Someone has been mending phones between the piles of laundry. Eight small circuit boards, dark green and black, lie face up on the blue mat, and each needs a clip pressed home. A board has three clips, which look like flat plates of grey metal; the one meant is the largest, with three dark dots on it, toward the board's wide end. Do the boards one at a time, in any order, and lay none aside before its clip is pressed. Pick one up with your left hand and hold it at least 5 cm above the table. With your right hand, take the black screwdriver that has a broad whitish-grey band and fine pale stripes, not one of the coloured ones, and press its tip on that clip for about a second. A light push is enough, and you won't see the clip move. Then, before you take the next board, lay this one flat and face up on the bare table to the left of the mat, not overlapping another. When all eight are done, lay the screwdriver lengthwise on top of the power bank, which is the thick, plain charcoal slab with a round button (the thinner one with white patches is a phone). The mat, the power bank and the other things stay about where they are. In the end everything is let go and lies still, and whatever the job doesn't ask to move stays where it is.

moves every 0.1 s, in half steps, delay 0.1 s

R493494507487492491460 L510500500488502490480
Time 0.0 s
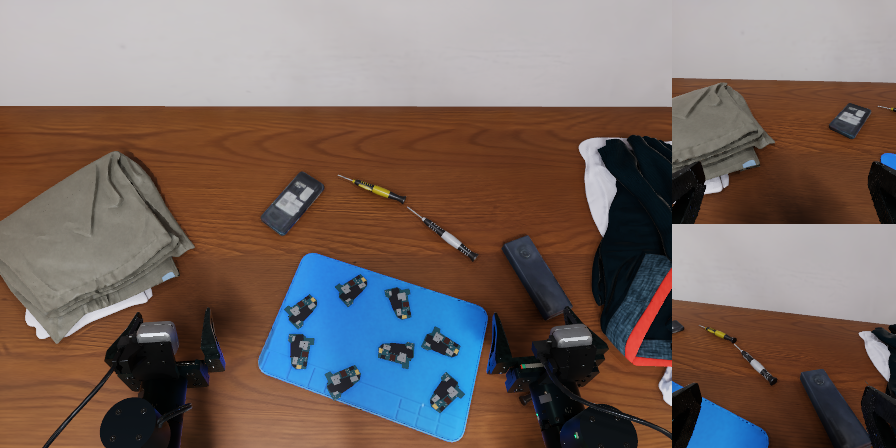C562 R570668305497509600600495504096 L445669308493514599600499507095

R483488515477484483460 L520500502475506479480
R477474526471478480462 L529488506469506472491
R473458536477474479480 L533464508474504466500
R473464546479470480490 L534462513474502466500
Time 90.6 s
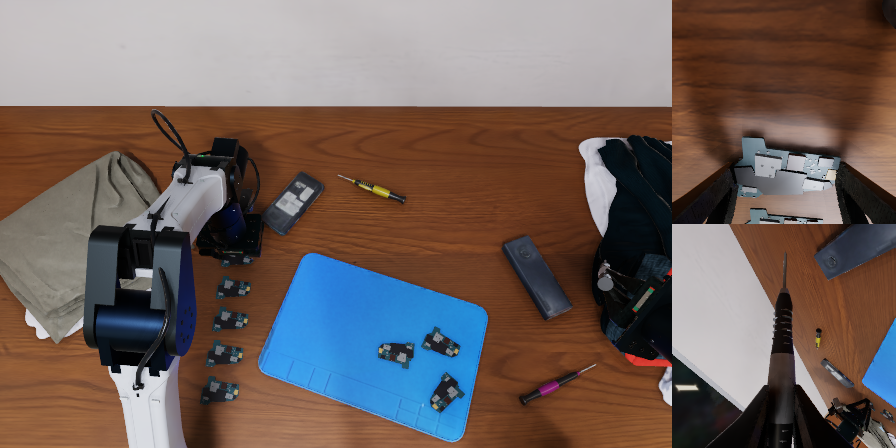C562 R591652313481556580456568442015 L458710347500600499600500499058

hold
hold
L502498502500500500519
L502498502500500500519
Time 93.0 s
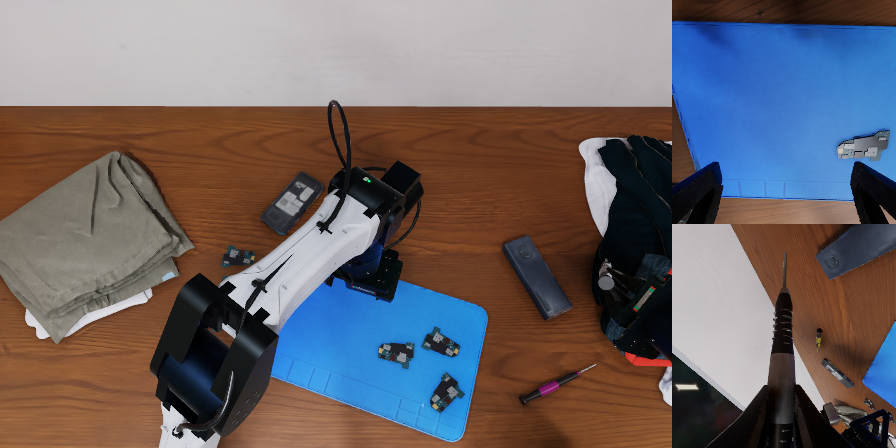C562 R591652313481556580456568442015 L512688322497600498595502470075

L586512466503506496500
L588512466503506496500
L588512466503506496500
L588516464503506496500
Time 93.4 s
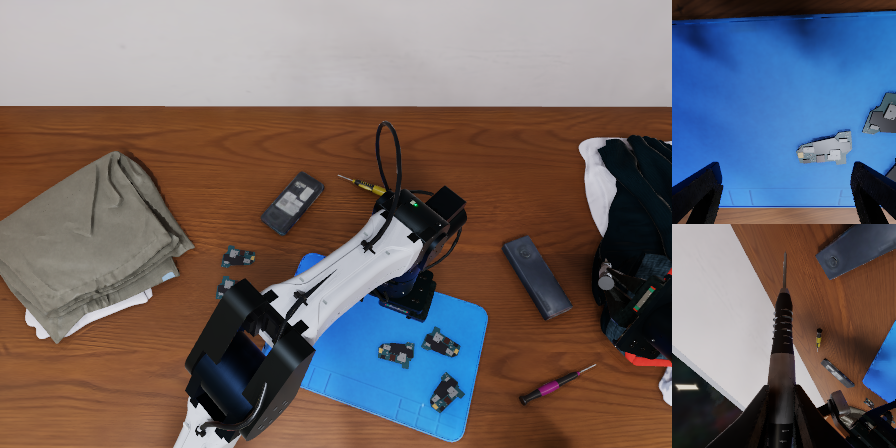C562 R591652313481556580456568442015 L524692317497600498593502464075

L588518464503506496500
L586518466503506496500
L584524465503506496500
L576524466503506496500
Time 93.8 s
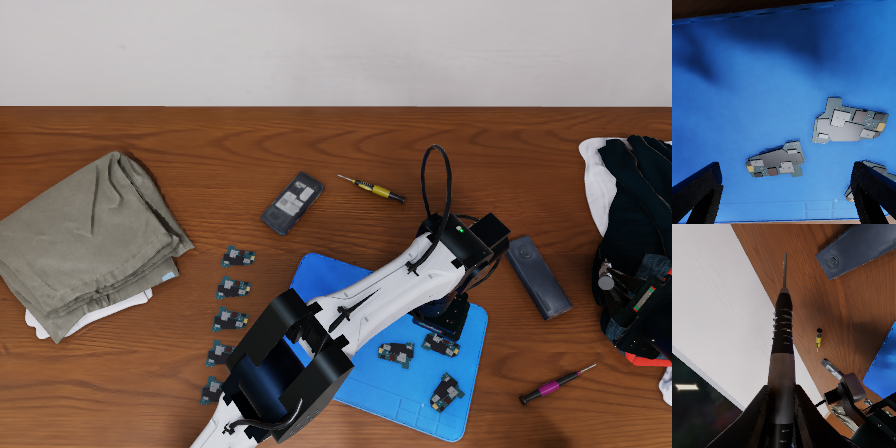C562 R591652313481556580456568442015 L536697311496600498591502459075

L567522468503504496500
L560516475503504494500
L542516484503502494500
L528516491
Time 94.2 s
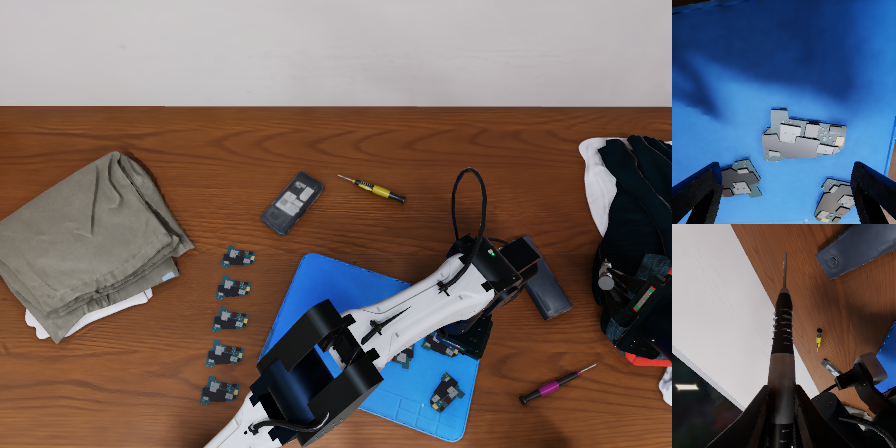C562 R591652313481556580456568442015 L545703307497600499589502455075

L518518493
L510520490
L505522487
L501526484
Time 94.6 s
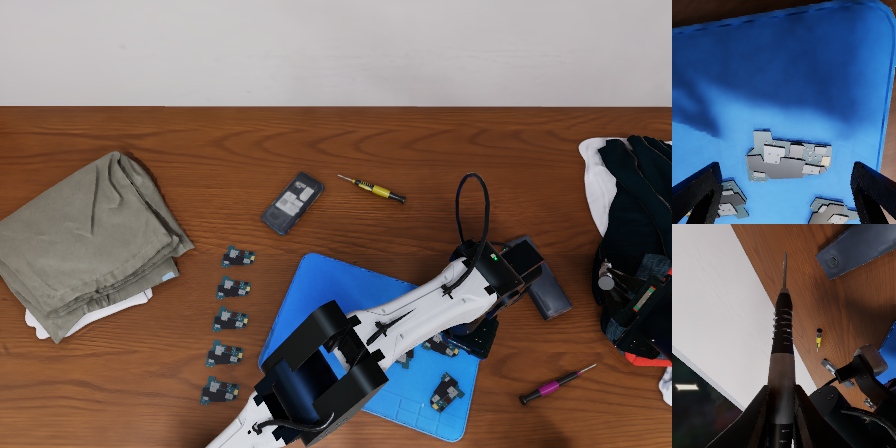C562 R591652313481556580456568442015 L548705308500600501589501455075

L501526484
L501528484
L501522484
L499516484
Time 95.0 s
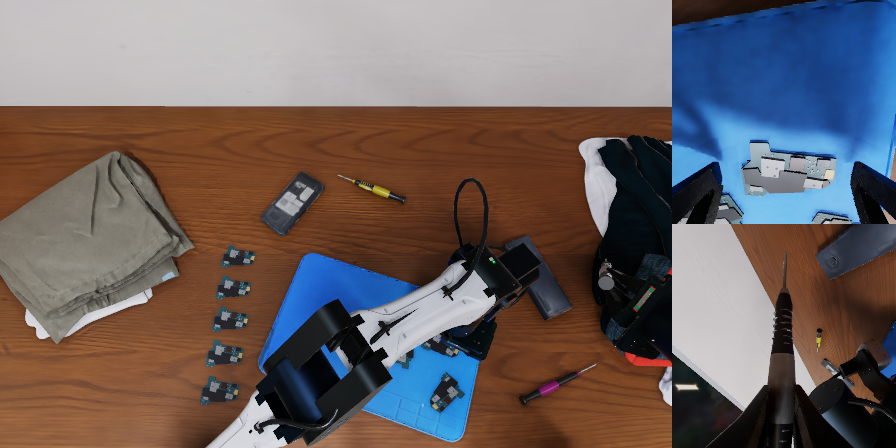C562 R591652313481556580456568442015 L548708308500600501589501455075

L499510484
L501508484
L503506484
L503506484
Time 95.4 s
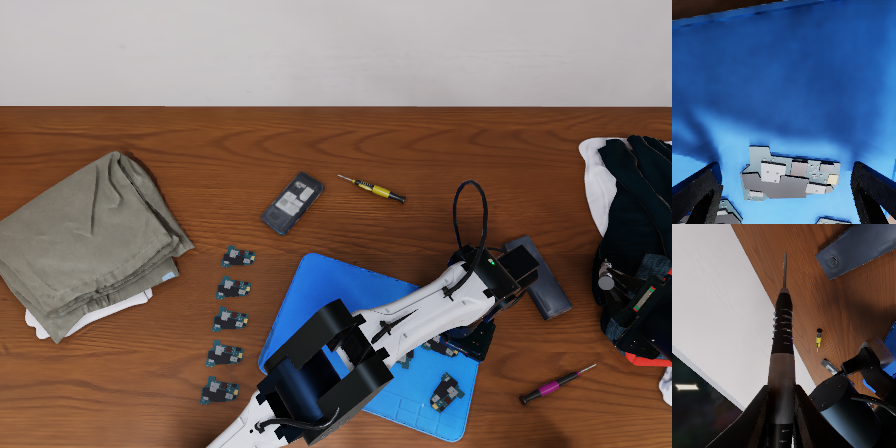C562 R591652313481556580456568442015 L547709308499600500589501455075

L503506484
L502504488
L501502494
L501502494
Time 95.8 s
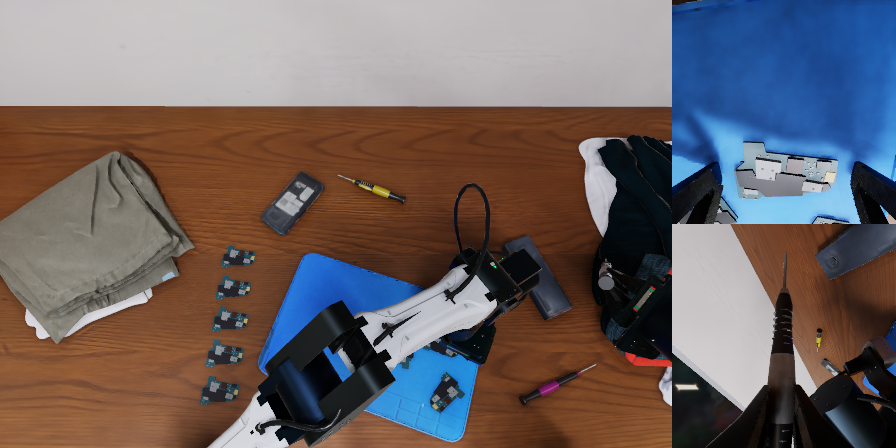C562 R591652313481556580456568442015 L548709307499600500590501456075

L501502494
L501502494
L501502494
L501502496
L501502496
L501502496
L501502496
L501502496
L499502496500500502472
L497502495500500502472
L492502500500500502487
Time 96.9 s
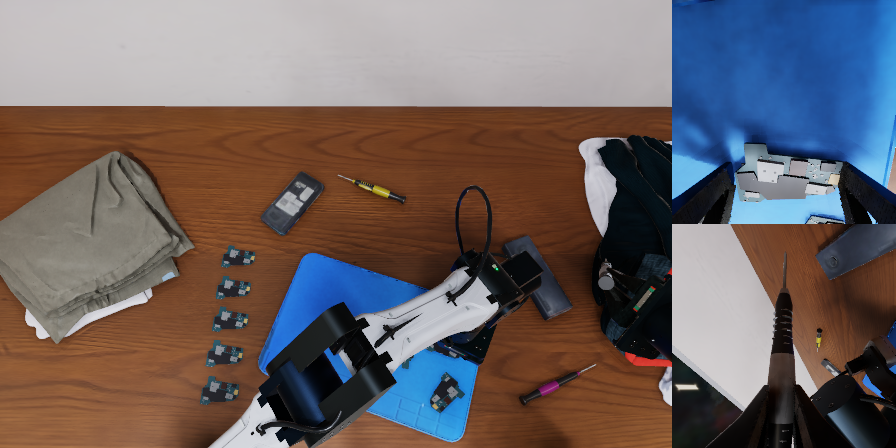C562 R591652313481556580456568442015 L549709306499600500589501455058

L489502502500500502491
L491502502500500502491
L491502502500500502491
L485480503
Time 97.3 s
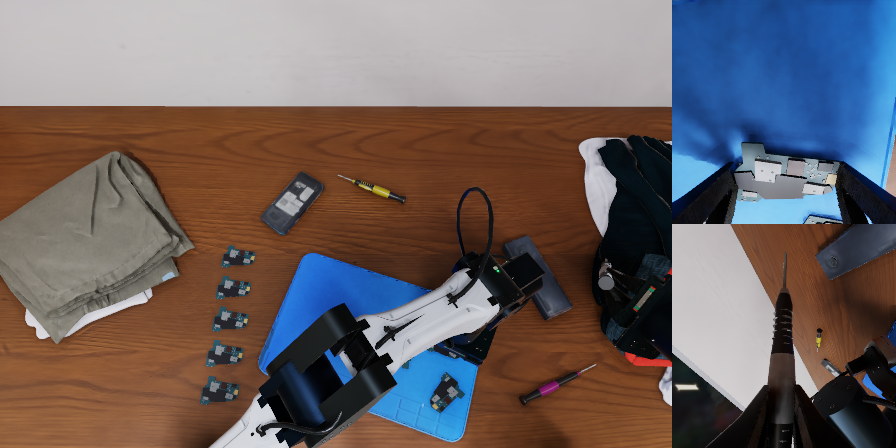C562 R591652313481556580456568442015 L549709306499600500589501455058

L481458504
R471506505500488500490 L468446510500488500490
R441512511500476500490 L456436518502478498490
R420518515500470500490 L457428524505472493490
R412524512500466502490 L450422535508464491490
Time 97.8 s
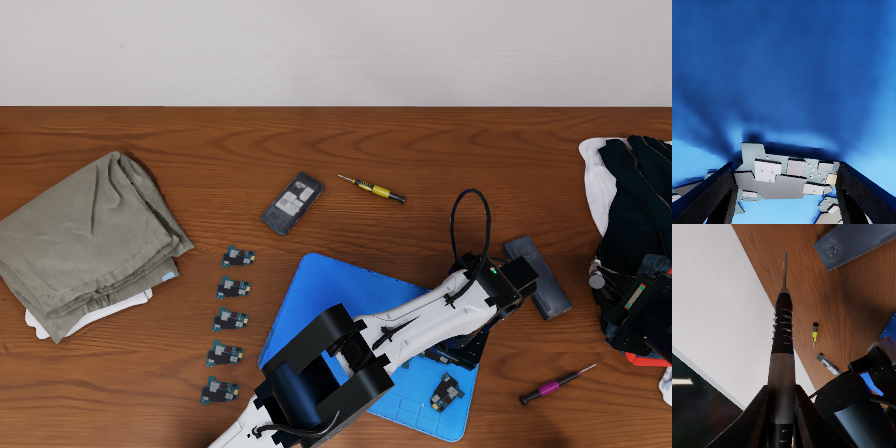C562 R586652314476556579460569439015 L543708303494600497591504459058

R410532503497466504490 L445422540508460489490
R415534498495468503490 L448428539508460489490
R414534494498468502490 L444436538508460491490
R410534489498466502490 L444440538508460491490
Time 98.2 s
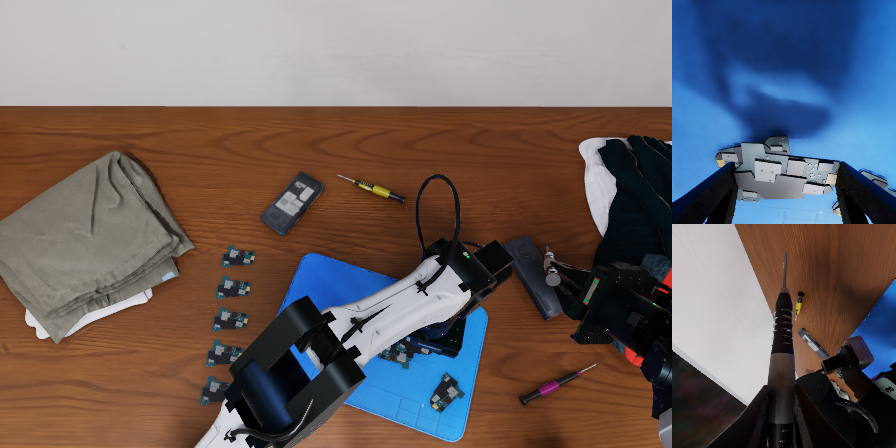C562 R572654316461556574473569433015 L534703306494600496597505475058

R415536486496468501490 L446442537508462489490
R416532480496468501490 L446444539510462490490
R417534476498468502490 L444446538510460490490
R421534475496470501490 L446450537510462490490
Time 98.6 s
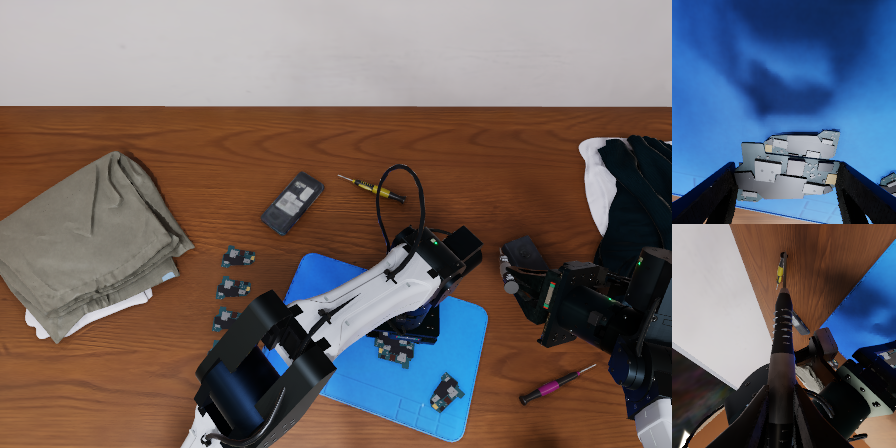C562 R558657315448556565486569429015 L524699308493600496600506493058

R422534469496468501490 L442452536510462492490
R419532464498466502490 L440454535510460492490
R427534466498470502490 L444456536510462492490
R427532457496468499490 L442456538510462492490
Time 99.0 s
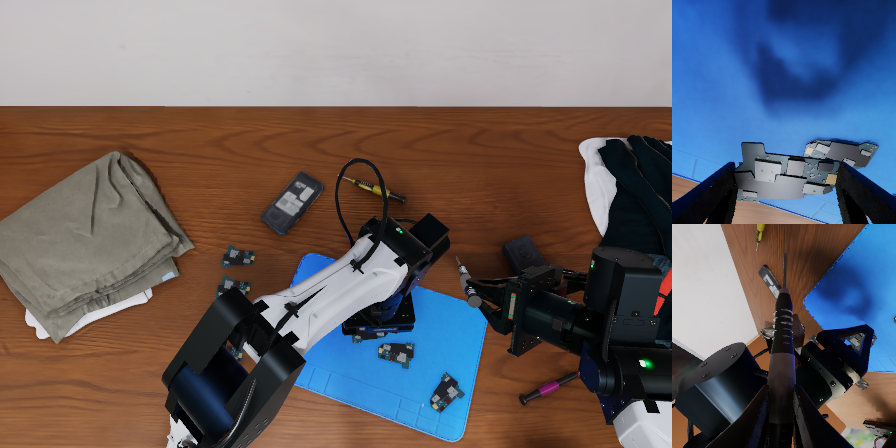C562 R545659311437555555499569428015 L514698310494600495599507511058

R423528453496466499490 L438460537510460492490
R431526456496470499490 L443460534512464492490
R436526451496470499490 L441462533512462492490
R435524445496468499490 L436464535512460492490
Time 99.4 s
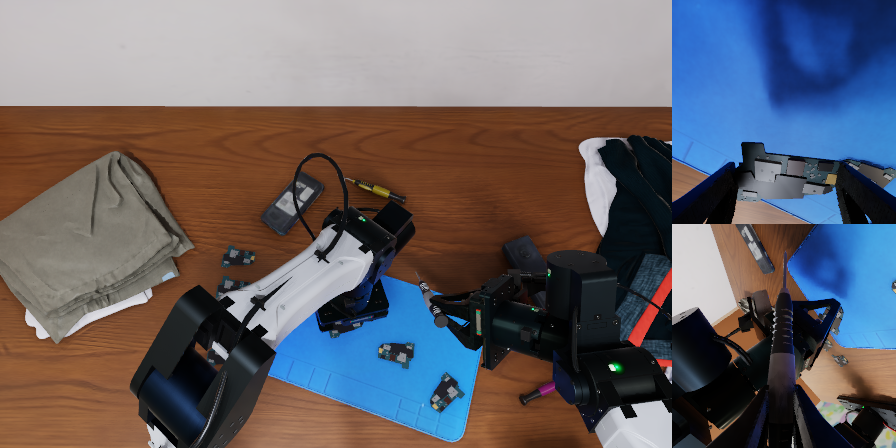C562 R533661305428555542512570429015 L504696312494600494596507529058

R443522448496470499490 L441464533511464494490
R443520444496470499490 L462466529509474494490
R441520438496466499490 L483466523511486494490
R448520443496470499490 L492468519509492494490
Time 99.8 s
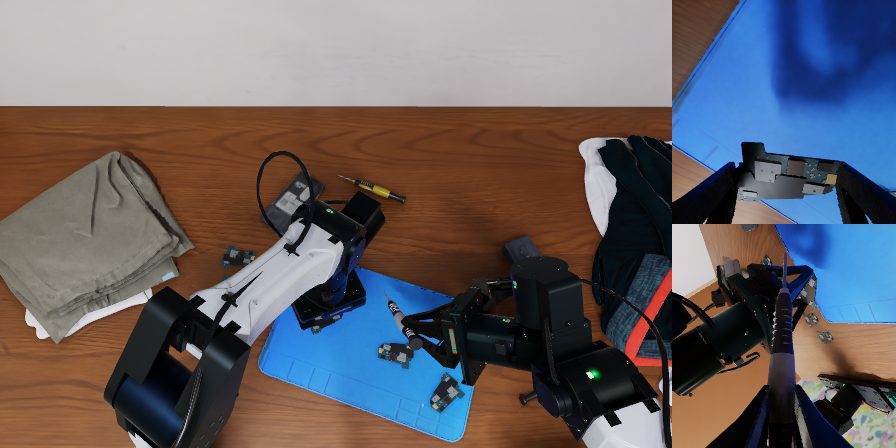C562 R523661297422556529524569432015 L497696314495600494590507543058

R451520438496470499490 L492468519509494494490
R450518431498466500490 L494468519511494494490
R457518437498470500490 L494468519511494494490
R461512480498482500490 L495472517509496494490
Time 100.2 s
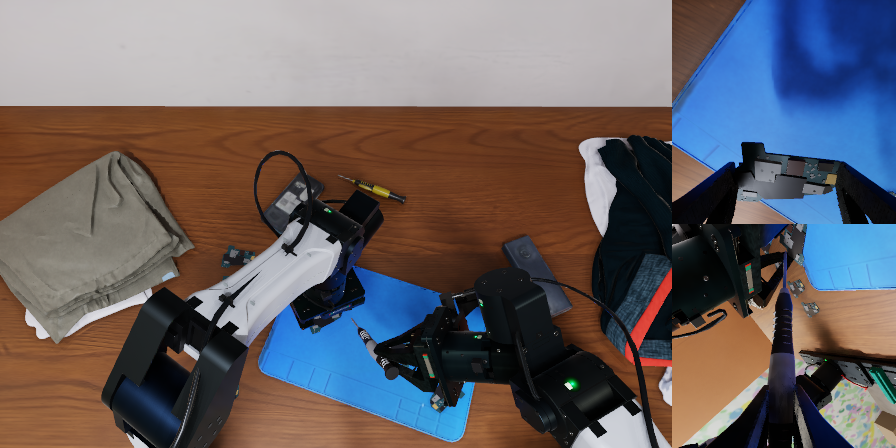C562 R514661288418556516535569437015 L496695315496600495590506544058

R462506515498490500490 L497484514507498497490
R471504523496496499490 L500494508
R471498525 L503496507
R473500523 L501496506
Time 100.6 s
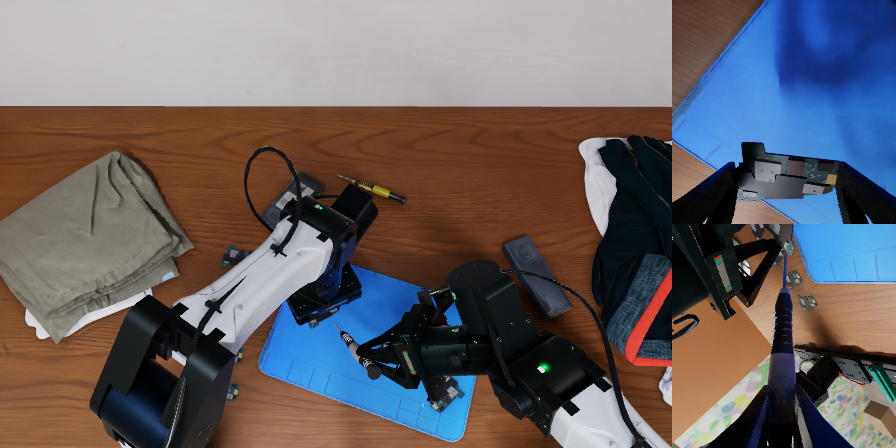C562 R509663290418557510539567437015 L495692316498600498589503546058

R474506521 L501496506
R479506514 L501496504
R482504511 L501496504
R486504512 L501496504
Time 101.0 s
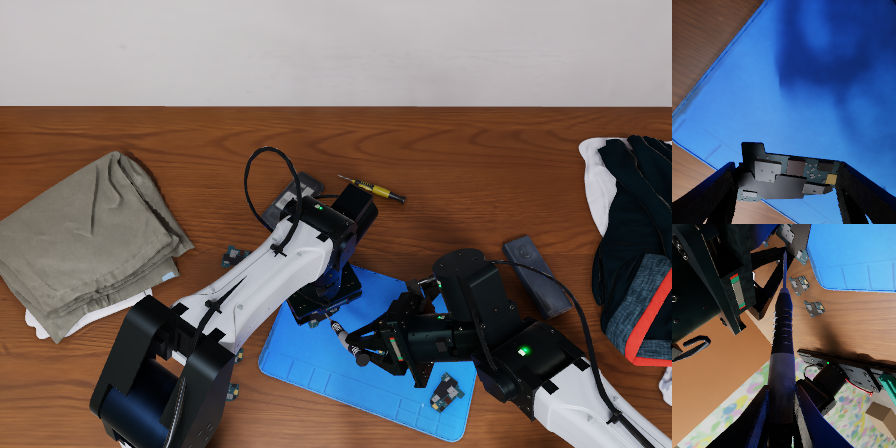C562 R506664294418556510538567437015 L495692316498600498589503546058

R486506510 L501496504
R486506510 L501498504
R486506510
R486506510
